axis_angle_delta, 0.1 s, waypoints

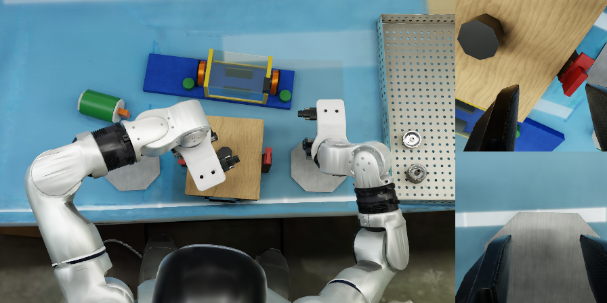R 337 -170 48, 39 4 -92, 12 -99 0, 45. L 279 65 125, 3 1 -100, -50 87 0, 43. Camera 81 -17 955, 24 2 -97, 10 -99 0

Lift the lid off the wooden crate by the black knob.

right position: 0.6 -0.4 0.7; rotation: 0.18 -0.84 -0.51 1.3; gripper: 4.5
left position: 0.1 -1.1 0.1; rotation: 0.00 0.01 1.00 10.6; gripper: 5.0
